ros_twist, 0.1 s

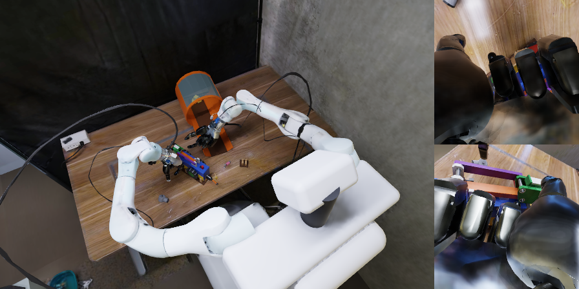R 567 95 176, 30 95 -12, 28 3 96, 45, tips 32 -130 246, 35 -186 246, 32 -137 143, 51 -142 133, 63 -143 118. L 455 243 140, -15 37 -92, 53 -75 -39, 39, tips -44 141 236, -44 189 236, -17 148 143, 1 156 132, 19 160 122. Camera -127 333 1249, 48 -28 -83, -50 -86 0

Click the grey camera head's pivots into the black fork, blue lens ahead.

right_twist: {linear: {x: 0.000, y: 0.000, z: 0.000}, angular: {x: 0.00, y: 0.00, z: 0.00}}
right_gripper: {position: 0.048}
right_thumb: {thumb_x: 0.000, thumb_y: 0.000, thumb_z: 0.000}
right_index: {index_x: 0.000, index_y: 0.000, index_z: 0.000}
right_middle: {middle_x: 0.000, middle_y: 0.000, middle_z: 0.000}
right_ring: {ring_x: 0.000, ring_y: 0.000, ring_z: 0.000}
right_little: {little_x: 0.000, little_y: 0.000, little_z: 0.000}
left_twist: {linear: {x: -0.051, y: 0.099, z: -0.160}, angular: {x: 0.22, y: 0.39, z: 0.22}}
left_gripper: {position: 0.042}
left_thumb: {thumb_x: 0.000, thumb_y: 0.000, thumb_z: 0.000}
left_index: {index_x: 0.000, index_y: 0.000, index_z: 0.000}
left_middle: {middle_x: 0.000, middle_y: 0.000, middle_z: 0.000}
left_ring: {ring_x: 0.000, ring_y: 0.000, ring_z: 0.000}
left_little: {little_x: 0.000, little_y: 0.000, little_z: 0.000}
